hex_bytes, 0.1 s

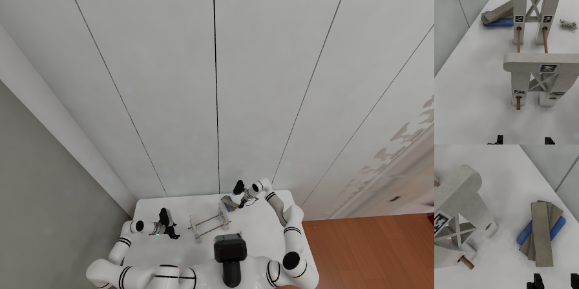R 133 1242 560, -23 96 13, 45 -1 89, 43. L -273 1209 378, 34 91 23, 40 7 -91, 61. Camera 1355, -2 75 66, 100 2 0

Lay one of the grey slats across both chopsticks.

81580A8768078397FB4C58048027FD80080080001E
